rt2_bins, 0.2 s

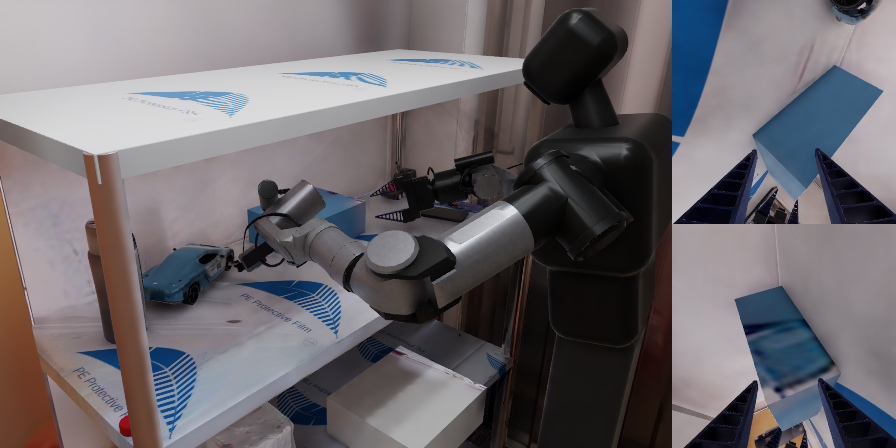R 540 -117 506, 86 43 -29, -35 6 -94, 55. L 568 208 501, 57 -57 -59, 70 -4 71, 54. Camera -204 1081 1027, 55 -75 -38, -81 -59 0

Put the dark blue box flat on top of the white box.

0 129 128 128 128 128 128 121 128 128 127 128 128 128 120
